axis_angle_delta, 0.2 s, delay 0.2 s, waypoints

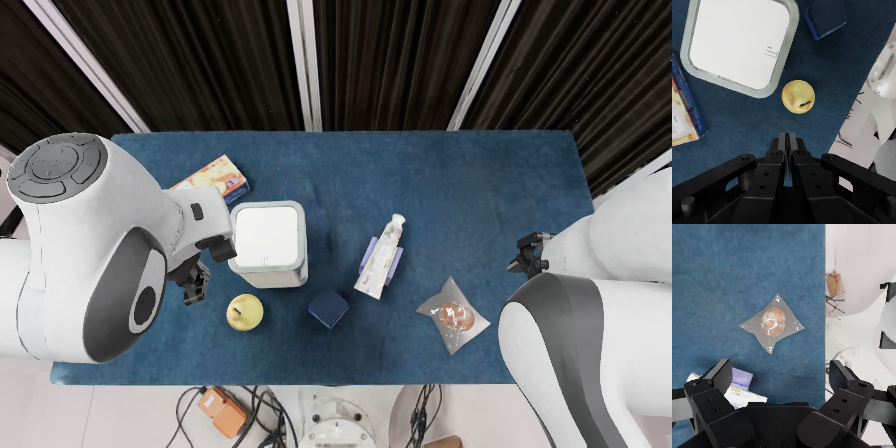R 326 -245 298, -1 1 -100, -100 1 1, 85. L 347 227 285, 1 1 -100, -90 -43 -2, 1. Camera 204 10 864, 37 2 -93, 5 -100 0

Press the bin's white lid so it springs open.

left position: 3.3 -3.3 -2.4; rotation: -0.03 0.02 1.00 31.4; gripper: 0.0
